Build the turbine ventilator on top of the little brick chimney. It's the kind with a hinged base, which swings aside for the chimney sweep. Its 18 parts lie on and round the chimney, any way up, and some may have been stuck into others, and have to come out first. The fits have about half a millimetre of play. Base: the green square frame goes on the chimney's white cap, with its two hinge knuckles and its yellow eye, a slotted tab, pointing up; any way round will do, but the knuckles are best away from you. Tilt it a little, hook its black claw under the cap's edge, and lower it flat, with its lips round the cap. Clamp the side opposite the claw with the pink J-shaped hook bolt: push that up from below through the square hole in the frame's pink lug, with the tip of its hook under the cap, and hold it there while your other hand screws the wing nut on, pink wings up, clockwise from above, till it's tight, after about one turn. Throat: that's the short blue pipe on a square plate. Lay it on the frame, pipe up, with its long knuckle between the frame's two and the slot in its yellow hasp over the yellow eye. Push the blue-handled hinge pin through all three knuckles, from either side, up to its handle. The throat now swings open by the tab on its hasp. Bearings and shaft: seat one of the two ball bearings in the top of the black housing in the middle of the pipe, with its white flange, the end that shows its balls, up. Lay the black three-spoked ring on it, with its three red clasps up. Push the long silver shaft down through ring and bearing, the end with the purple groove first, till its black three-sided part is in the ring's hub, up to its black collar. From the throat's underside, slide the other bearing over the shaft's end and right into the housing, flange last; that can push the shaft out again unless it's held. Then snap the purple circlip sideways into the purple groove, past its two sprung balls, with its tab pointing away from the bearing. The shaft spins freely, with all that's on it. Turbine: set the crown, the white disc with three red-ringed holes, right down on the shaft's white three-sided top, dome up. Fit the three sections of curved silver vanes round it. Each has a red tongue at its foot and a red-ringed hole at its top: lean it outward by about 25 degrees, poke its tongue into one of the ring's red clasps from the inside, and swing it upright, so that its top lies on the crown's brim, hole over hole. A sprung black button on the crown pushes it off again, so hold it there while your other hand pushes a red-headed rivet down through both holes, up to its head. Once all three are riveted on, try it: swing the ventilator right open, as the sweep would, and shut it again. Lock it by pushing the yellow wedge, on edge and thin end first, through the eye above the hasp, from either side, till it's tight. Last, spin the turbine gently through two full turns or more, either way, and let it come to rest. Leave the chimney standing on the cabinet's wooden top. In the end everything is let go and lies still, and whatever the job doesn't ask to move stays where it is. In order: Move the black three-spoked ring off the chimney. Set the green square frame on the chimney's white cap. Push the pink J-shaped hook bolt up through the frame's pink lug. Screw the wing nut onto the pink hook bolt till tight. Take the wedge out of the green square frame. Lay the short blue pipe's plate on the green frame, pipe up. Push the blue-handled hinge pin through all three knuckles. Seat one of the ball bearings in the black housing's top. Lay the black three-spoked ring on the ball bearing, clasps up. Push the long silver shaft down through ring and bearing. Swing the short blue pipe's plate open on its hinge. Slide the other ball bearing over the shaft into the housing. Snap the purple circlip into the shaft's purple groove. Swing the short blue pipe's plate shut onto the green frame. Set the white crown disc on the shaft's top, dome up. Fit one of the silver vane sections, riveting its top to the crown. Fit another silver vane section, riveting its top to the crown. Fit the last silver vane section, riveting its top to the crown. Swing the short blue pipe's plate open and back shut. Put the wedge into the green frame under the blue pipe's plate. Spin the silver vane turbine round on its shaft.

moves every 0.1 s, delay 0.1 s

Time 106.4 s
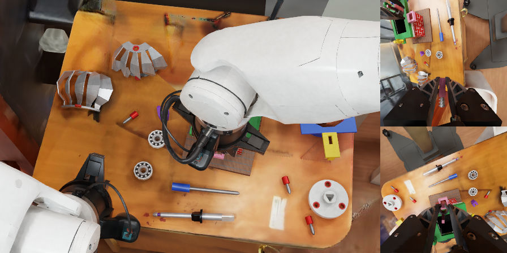C567 R511701327501600504413499549021e568589298 L465699309505588547470546417013e418578287

L508505505503507504490
L510507505504509505490e527502513
L511507507504509505490e532503514
L506506504503506504490
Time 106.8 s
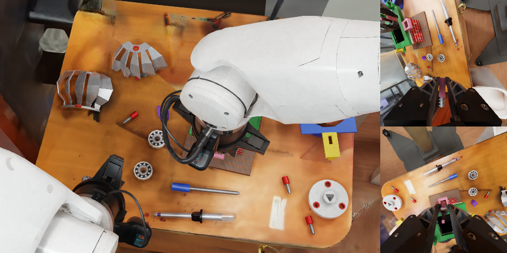C567 R511701327501600504413499549021e568589298 L470702311505586551456548424013e428580292

L506505505503506505490
L508507505504508506490
L511507507505509505490e533503509
L508505505503507504490e531499507
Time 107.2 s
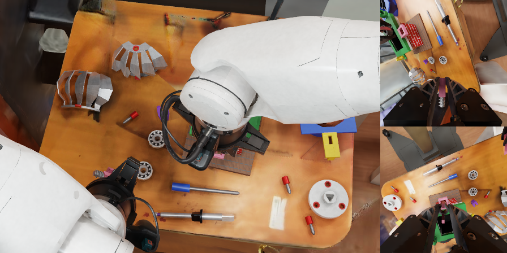C567 R511701327501600504413499549021e568589298 L474704314505583556445549432013e437583295

L507505506503507505490
L507506507504508505490
L510507506504509505490
L506505505503507504490e531501502
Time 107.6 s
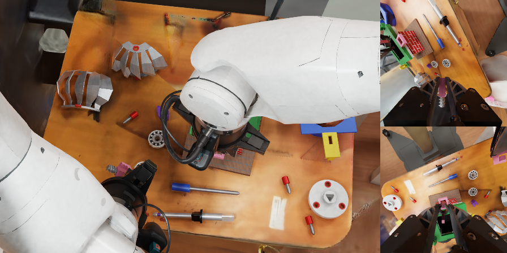C567 R511701327501600504413499549021e568589298 L477706316506580560434548442013e448584297

L507505505503507504490e535500501
L508505508505508506490
L509507508505509506490
L507506504503507504490e527504498
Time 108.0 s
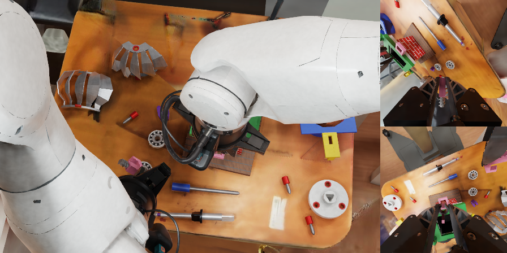C567 R511701327501600504413499549021e568589298 L481708318507578563426546451013e458585298

L506505505503506504490e529503497
L509505507505508505490
L509506508505509506490
L507505505503507505490
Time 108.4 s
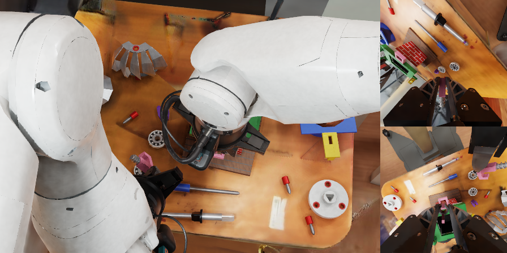C567 R511701327501600504413499549021e568589298 L485711321510574566417543464013e469588296

L507505506503507505490
L509506506504508505490
L510507507505509505490
L506505505503507504490
